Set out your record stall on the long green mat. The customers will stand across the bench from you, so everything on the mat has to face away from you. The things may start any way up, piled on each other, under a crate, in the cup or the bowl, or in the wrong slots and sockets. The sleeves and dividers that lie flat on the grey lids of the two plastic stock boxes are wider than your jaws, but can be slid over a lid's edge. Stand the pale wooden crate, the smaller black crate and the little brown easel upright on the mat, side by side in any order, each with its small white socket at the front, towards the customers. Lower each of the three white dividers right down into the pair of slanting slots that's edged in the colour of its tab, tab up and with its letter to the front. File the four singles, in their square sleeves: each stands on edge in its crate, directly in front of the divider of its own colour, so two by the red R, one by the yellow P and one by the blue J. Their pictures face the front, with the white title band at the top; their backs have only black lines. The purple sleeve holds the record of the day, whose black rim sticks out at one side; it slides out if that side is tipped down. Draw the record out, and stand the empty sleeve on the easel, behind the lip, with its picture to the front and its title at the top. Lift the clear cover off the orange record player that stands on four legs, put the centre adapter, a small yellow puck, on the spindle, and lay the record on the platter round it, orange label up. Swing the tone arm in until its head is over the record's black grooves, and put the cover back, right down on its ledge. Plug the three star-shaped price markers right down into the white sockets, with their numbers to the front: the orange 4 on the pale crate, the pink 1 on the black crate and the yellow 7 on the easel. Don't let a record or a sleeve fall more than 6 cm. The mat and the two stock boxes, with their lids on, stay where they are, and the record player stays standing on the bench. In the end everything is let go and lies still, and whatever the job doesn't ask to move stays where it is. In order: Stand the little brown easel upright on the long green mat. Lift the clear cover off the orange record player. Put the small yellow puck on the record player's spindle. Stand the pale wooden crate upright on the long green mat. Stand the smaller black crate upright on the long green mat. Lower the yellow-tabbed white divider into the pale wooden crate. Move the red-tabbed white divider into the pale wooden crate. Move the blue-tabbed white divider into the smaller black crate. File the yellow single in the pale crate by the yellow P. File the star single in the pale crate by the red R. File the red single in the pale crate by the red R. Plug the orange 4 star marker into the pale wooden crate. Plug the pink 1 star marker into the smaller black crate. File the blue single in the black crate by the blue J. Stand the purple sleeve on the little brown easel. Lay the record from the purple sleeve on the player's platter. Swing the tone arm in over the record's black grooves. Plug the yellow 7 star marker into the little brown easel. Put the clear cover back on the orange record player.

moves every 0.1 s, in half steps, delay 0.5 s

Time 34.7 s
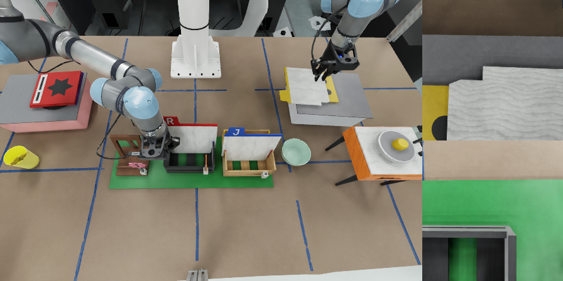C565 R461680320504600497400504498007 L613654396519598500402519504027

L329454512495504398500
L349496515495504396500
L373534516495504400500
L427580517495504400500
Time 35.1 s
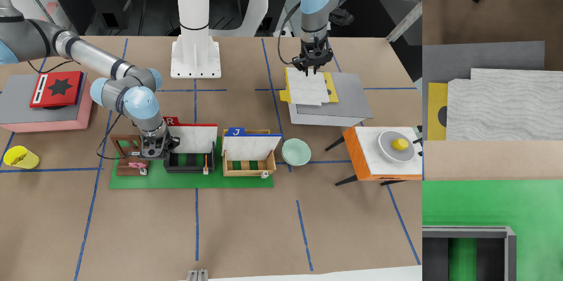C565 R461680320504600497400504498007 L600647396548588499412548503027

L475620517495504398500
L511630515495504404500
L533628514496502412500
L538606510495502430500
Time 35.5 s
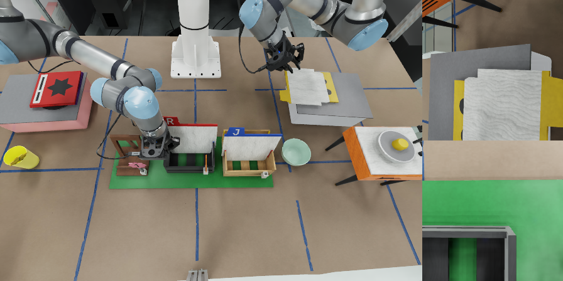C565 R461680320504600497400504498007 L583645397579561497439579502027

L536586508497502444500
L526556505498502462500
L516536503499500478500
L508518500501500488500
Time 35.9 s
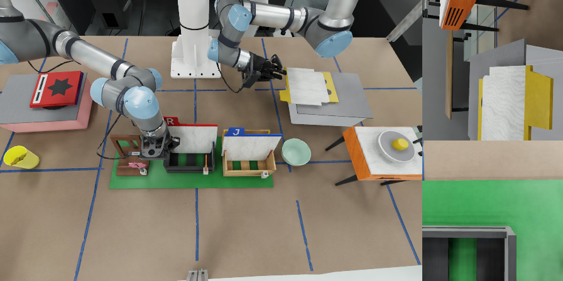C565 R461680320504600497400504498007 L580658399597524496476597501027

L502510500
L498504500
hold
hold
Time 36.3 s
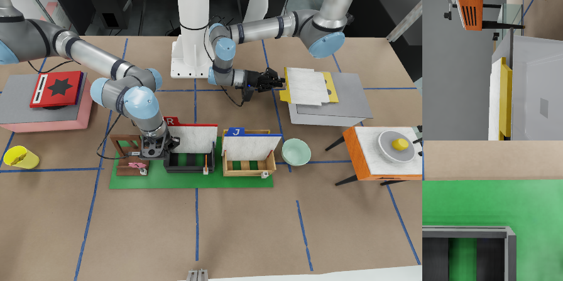C565 R461680320504600497400504498007 L584668400600502495498600500027

hold
hold
hold
hold
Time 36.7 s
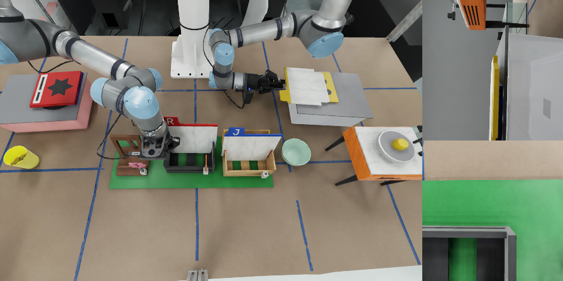C565 R461680320504600497400504498007 L585669400600499495501600500027

hold
R500500500500500500517 L522498499
R500498500500500500517 L542496496
R500498500500500500517 L558496495
R500496500500500500517 L568496493
R498470500500500500508 L556496495
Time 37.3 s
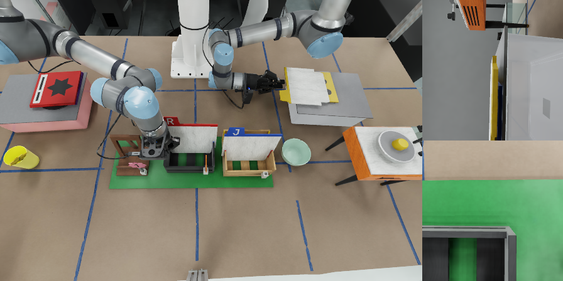C565 R461680320504600497400504498007 L584669400600499495501600500027

R498444500 L540498496
R496428500 L522498497498500500474
R494420498 L510498498498500500474
R496436498 L504498498498500500474
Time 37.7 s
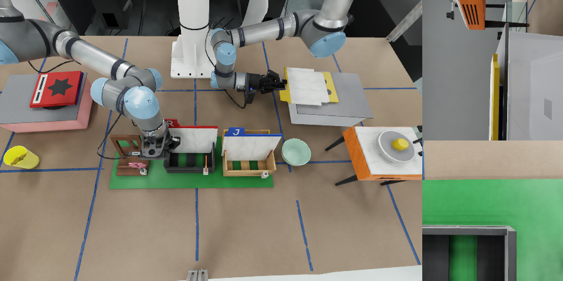C565 R461680321504600497400504498024 L589669400600500495500600500027

R498454498
R500470498 L502500498500500500488
R502482498 L502500498500500500495
R502490496 L502500498500500500495
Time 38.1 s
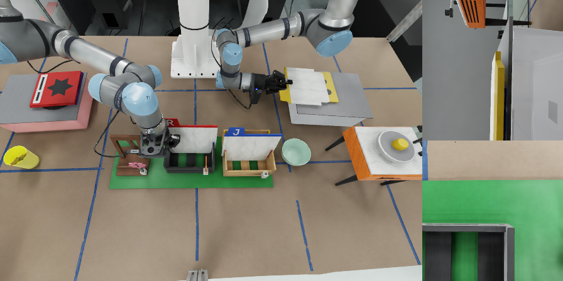C565 R461675321504600497400504498024 L593669399600500495500600500027

R502496498 L502500498500500500495
hold
hold
R500504500
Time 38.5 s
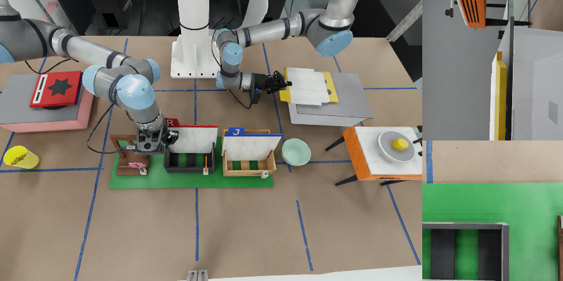C565 R461669321504600497400504498024 L593669399600500495500600500005

R500504500
R500504500
R500504500
hold
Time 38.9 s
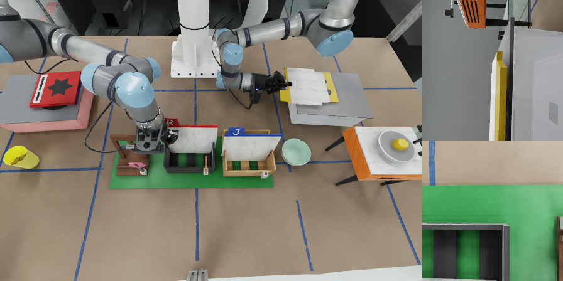C565 R461668321504600497400504498024 L593669399600500495500600500005

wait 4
R482482509500498500524 L500476500498498502495
R463466518500498498524 L498452500
R426440535500498498524 L492412494483484517495
R390420547502498498524 L485382485468470533496
R357412561502498498511 L471362475452456550496
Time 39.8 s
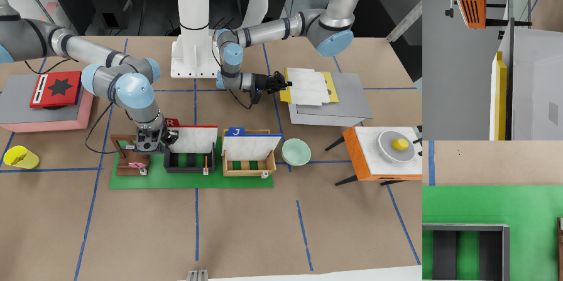C565 R461669321504600497400504498024 L593669399600500495500600500005

R332412574502496496500 L460350464439446561496
R316422583 L444350451433440569496
R306432589 L433352439428438573496
R299442593502496496500 L419364426426436575495
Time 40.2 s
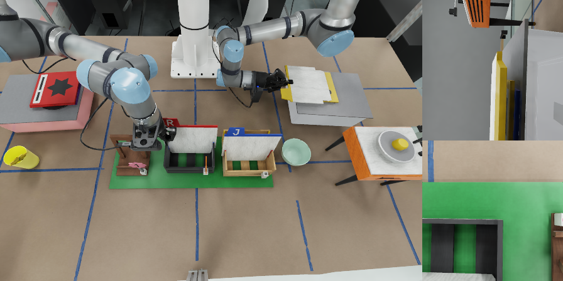C565 R456664324505600497400505497049 L593662399600504498496600496005

R295450594 L408374414426436577496
R293458596502496496500 L395392401426436577496
R291464596500494496500 L385406392426436577496
R293472598500494496500 L375424384426434577496
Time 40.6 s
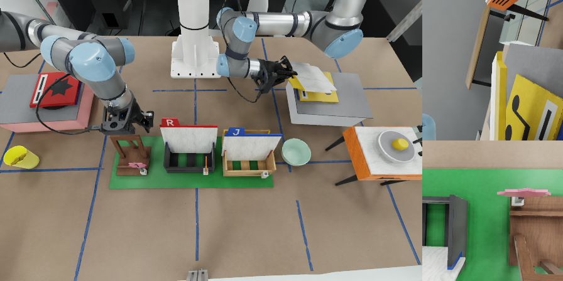C565 R436655332506600498400506495048 L587645394594530516475592469005

R293476598500494496500 L370436378426434577496
R293482598 L366454371426434577496
R293486598502496496500 L364468367426436577496
R293492598 L362490365426436577496
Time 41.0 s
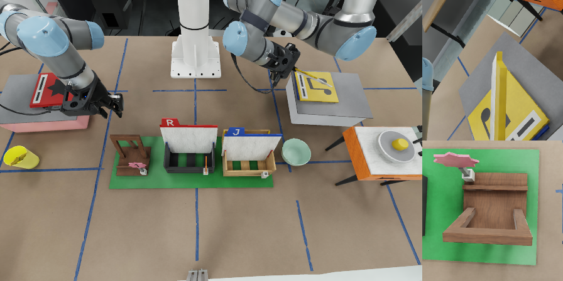C565 R412649343507600499400507494048 L576631383573564524463567435005

R293496598502496496500 L366508367426436577496
R293502598 L381532382435442571496
R293506600502496496500 L399550399443448563496
R295514598502496496500 L429560427460462546496
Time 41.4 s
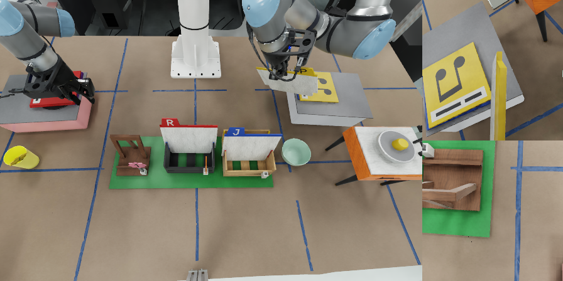C565 R387647355509600499401509492048 L561624369543589515469530410005

R297522598502494496500 L454566450475474531496
R316530589 L475554473485486517496
R334536580 L487538485494492510496
R369534564 L494522494496496504496
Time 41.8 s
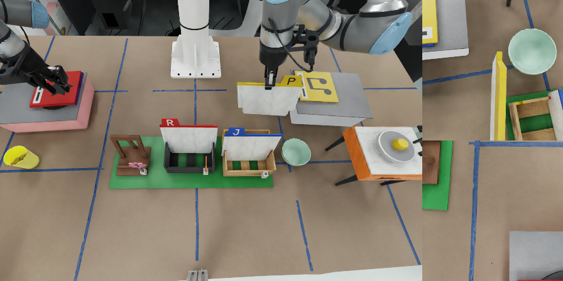C565 R362647366510599500401510490048 L545627353513599494489495401005

R399530551 L498512498
R432522535 L500508498
R459514522 L500506500
R477506513 L500504500
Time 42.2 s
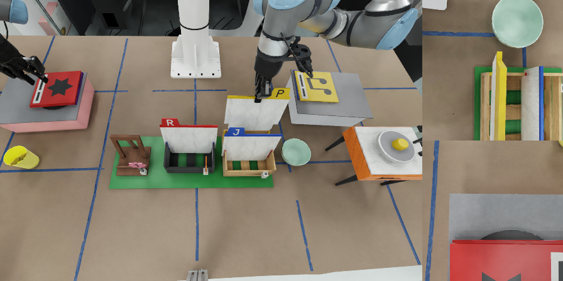C565 R339650377511599501401512488048 L540633347501599483501483401005

R488502507
R494500504
R496500502
hold
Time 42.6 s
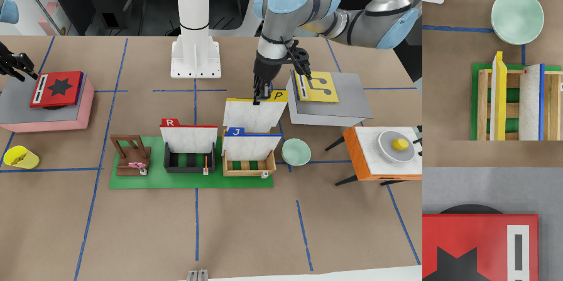C565 R328654382512599501401512488048 L540634347501598482502482402005

hold
hold
hold
hold
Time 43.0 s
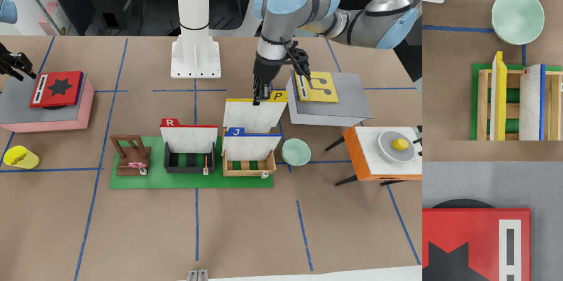C565 R326654383512599501401512488048 L540635347501598482502482402005

R498524500500498502500 L498510498
R496546500498498508500 L496524494
R494568500498498510500 L496536492
R492580500497498514500 L496546492
R494574500498500510500 L498550492
R496564500498500508500 L500550492
R500548500 L500542494
R500536500 L502534494
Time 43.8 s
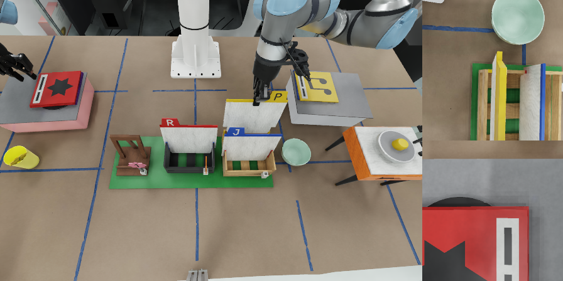C565 R326657383510599501401510487048 L539636347501598483502483402005

R502522500 L502526496
R502514498 L502522496
R502508498 L502520496
R502504498 L502518496
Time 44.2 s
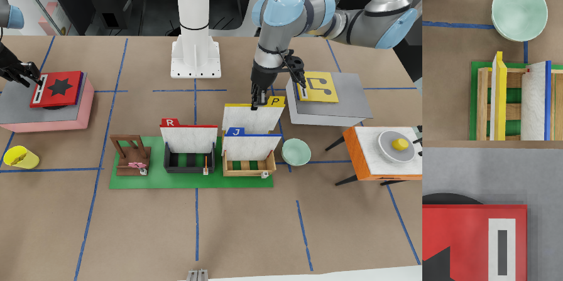C565 R325666384506600500401506487048 L539642346501598483502483402005

L502518496
L502518498
L502518498
L500518498
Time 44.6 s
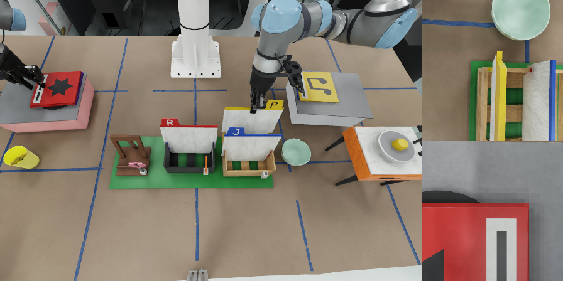C565 R325668384505600500401505487048 L539645345501598483502483402005

L500514498
L500512498
L502508500
L502506500
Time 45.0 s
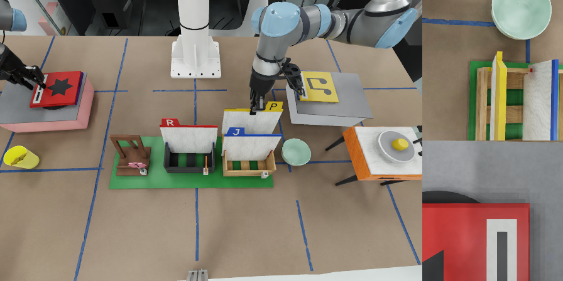C565 R325669384505600500401505487048 L539646345501598483502483402005

L502504500
hold
hold
L502516498
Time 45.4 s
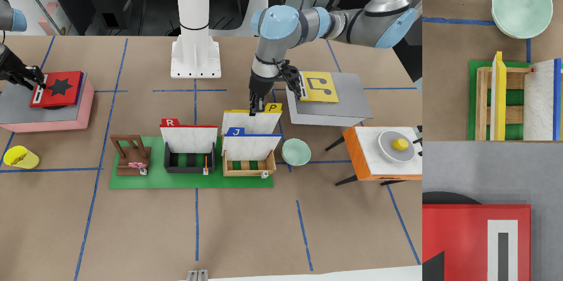C565 R325669383505600500401505487048 L539648344501598483502483402005

R500502500 L500532494
L500542492
L500550490
L500544490
L500536492
L500524494
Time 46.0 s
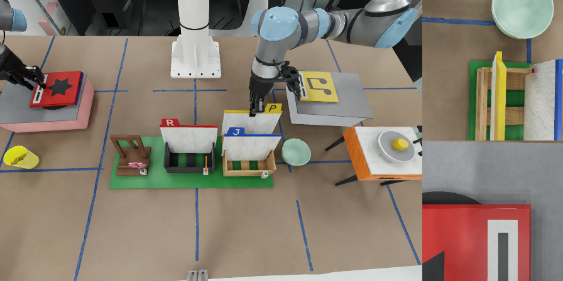C565 R325669383505600500401505487048 L539649344501598483502483402005

L500514496
L500508498
hold
hold
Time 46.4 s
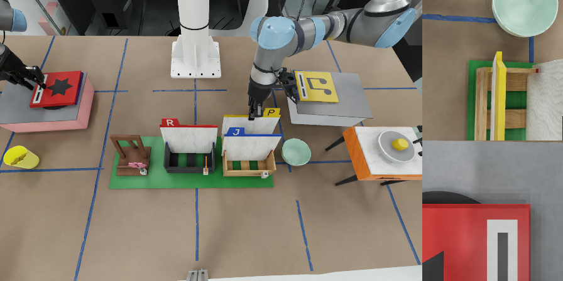C565 R325669383505600500401505487048 L539655343501598483502483402005

hold
R500502500 L498498500500500500518
L498496502500500500518
L498496502500500500518
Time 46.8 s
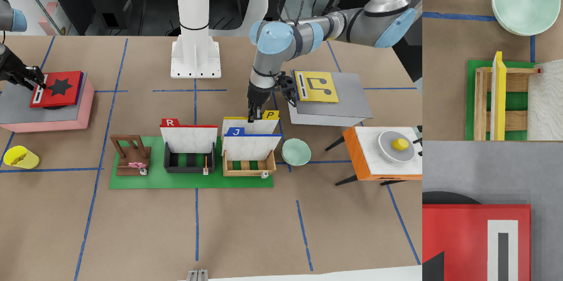C565 R325669383505600500401505487048 L539657343501598483502483402005

L500496502500500500518
L498472504500500500507
L498448508
L498436510
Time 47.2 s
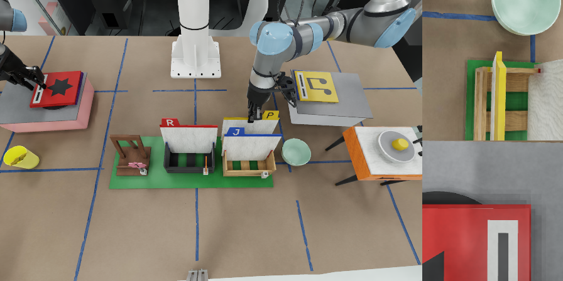C565 R325669383505600500401505487048 L539657343501598483502483402005

L500428510
L500444508
L500460504
L500476502
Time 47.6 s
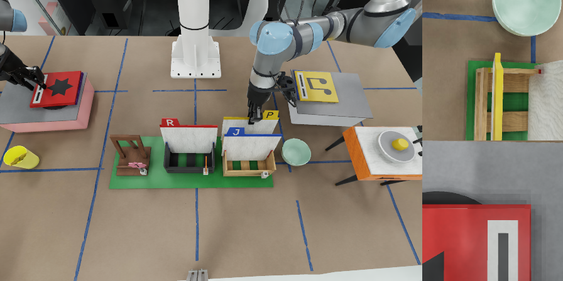C565 R325669383505600500401505487048 L539656343501598483502483402023

L500486500
L500492500
L500494498
L500496498
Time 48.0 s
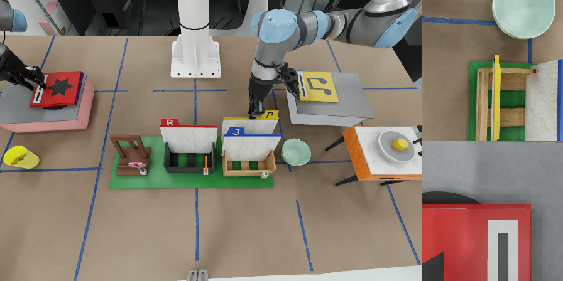C565 R325669383505600500401505487048 L539648344501598483502483402023

hold
hold
hold
R500498500502500492500
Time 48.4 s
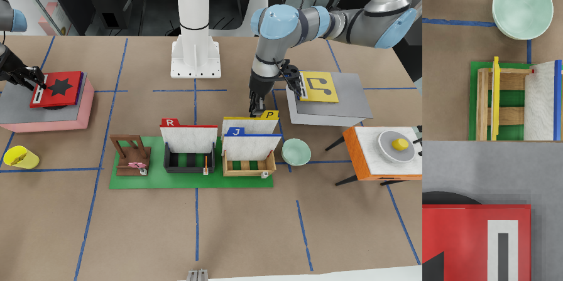C565 R325669383505600500401505487048 L539647345501598483502483402023

R500494500503500484500
R500494500503500484500
R500496500503500486500
R508496502500500492500
R518498503
R536498506
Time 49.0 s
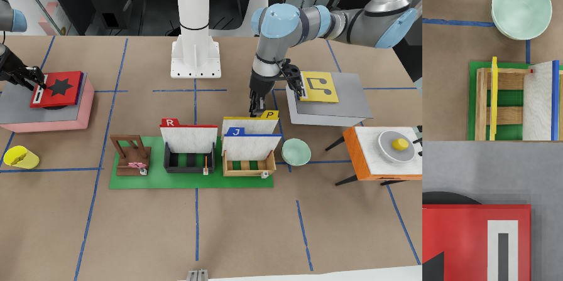C565 R325669383507600500401507487048 L539647344501598483502483402023

R552500508
R566498509
R574498510
R574498510
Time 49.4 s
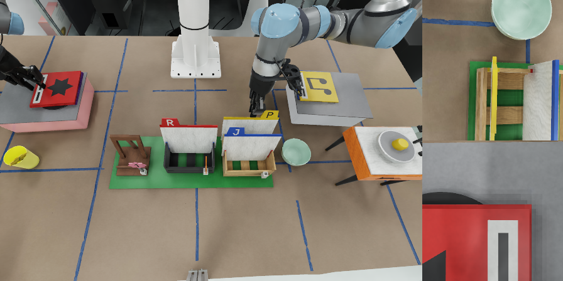C565 R325669383512599501402512487048 L539647344501598483502483402023

R572498509
R554498507
R536498506
R522498503
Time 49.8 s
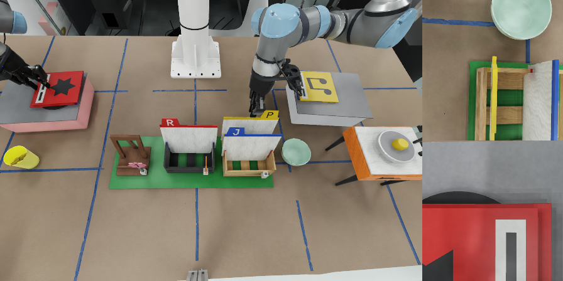C565 R331669384512599501402512487048 L539647344501598483502482402023

R512498501
R506498500
hold
hold
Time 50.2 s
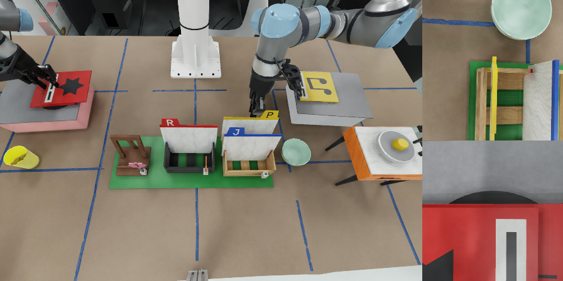C565 R339669385512599501402512487048 L539647344501598483502483402023

hold
hold
hold
R498478500 L500486490
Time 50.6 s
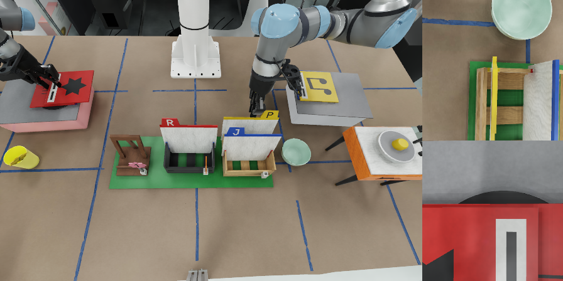C565 R340669385512599501402512487048 L539647344501598483502483402023

R498454500 L501472478
R520430491500510500478 L502460454
R543414484500520498478 L503450432
R583400472500534498478 L504474416496500502500
R616390459500546498490 L502500408
R646386451498554498491 L502522418
R663386446498560498500 L501534430
R673390442498562498500 L502528452
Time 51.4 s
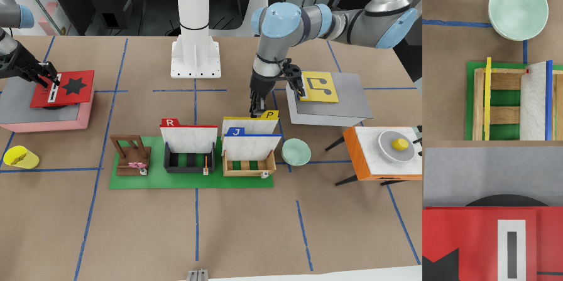C565 R342663385512599501401512489048 L540644341501598483502483402023

R679396440498564496500 L502520468
R685404439498564496500 L501510482
R689412437498566496500 L498502490
R693422435498566498500 L498498494
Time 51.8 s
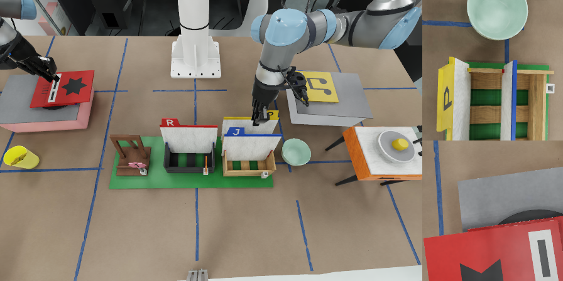C565 R357650380513599498401513508027 L540644332501598482502481402023

R697432435498566498500 L498496496
R701444433498566498500 L498496496
R703456434498566498500
R705470432498566496500
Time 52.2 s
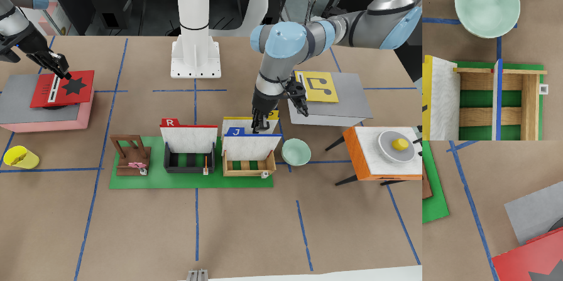C565 R378638372513599493407515534027 L540647328501598481502481402023

R707482432498566498500
R710496430498564498500
R710508430498564498500
R709522432498564498500
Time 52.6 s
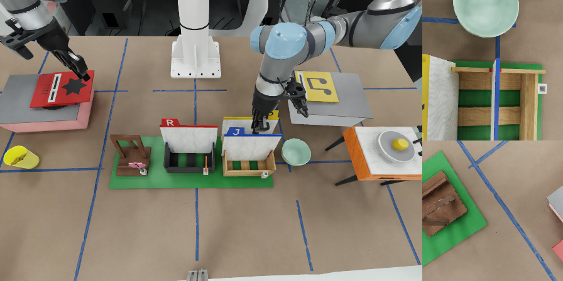C565 R402630364512599489420516557027 L540647328500598481502481402023

R707532432498566498500
R705546434498566496500
R701558433498566496500
R695568435498564498500
